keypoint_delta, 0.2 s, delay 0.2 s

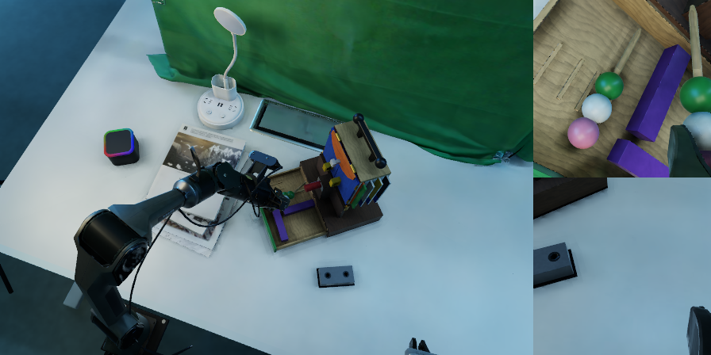R 292 858 34, 21 60 77, 97 0 -26, 11. L 35 925 366, 64 76 8, 65 -49 -58, 20. Camera 1020, 0 91 42, 100 0 0

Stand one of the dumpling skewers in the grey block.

R500500500504500499496500501 L513493470503493489509497459
